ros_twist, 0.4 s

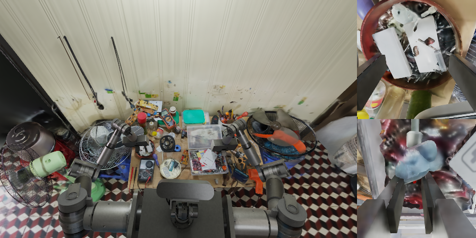R 459 -268 124, 0 0 -100, -12 99 0, 13. L 483 275 104, 14 -11 -98, -8 99 -13, 56. Camera -84 26 1330, 55 0 -83, 4 -100 3

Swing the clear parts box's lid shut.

right_twist: {linear: {x: -0.001, y: -0.005, z: 0.025}, angular: {x: 0.00, y: 0.00, z: 0.00}}
right_gripper: {position: 0.013}
left_twist: {linear: {x: 0.000, y: 0.000, z: 0.000}, angular: {x: 0.00, y: 0.00, z: 0.00}}
left_gripper: {position: 0.056}
